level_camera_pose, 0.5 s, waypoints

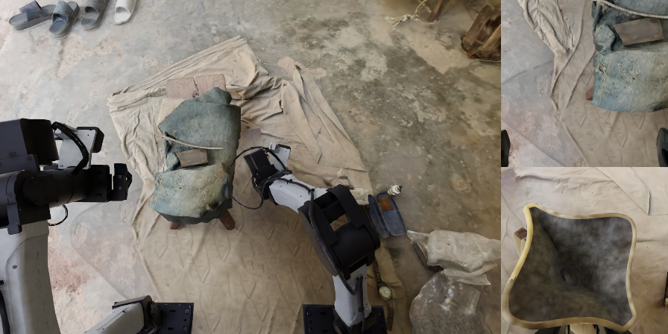R 83 861 375, 21 79 58, 96 -6 -28, 20. L -302 540 220, 0 88 47, 100 0 -1, 98. Camera 1031, 0 91 41, 100 0 0
R521715344521579558596494472020 L424635305500588547600500499098

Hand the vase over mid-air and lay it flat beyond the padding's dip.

R519715343521579558596494474020
